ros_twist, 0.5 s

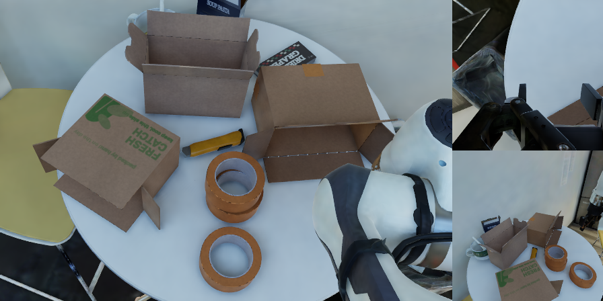R 428 -166 139, 10 -14 -98, 59 80 -5, 61. Camera 152 183 824, 50 -14 -85, -7 -99 12

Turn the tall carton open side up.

twist: {linear: {x: 0.092, y: 0.014, z: 0.056}, angular: {x: 0.27, y: -0.25, z: -0.54}}
gripper: {position: 0.062}
